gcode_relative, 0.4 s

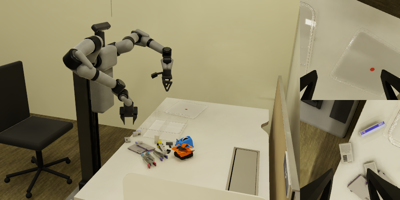R 247 -167 117, -9 18 -98, 91 41 -1, 47. L 330 290 204, 0 1 -100, -36 93 1, 89. Camera 943 -1638 850, -34 88 -34, 93 36 0

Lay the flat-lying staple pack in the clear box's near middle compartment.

T1 G91 G1 X-4.6 Y-1.0 Z-17.1 A2.2 B0.0 C4.1 S48.3
T2 G91 G1 X7.0 Y22.5 Z-1.1 A-0.1 B-0.2 C4.9 S89.3
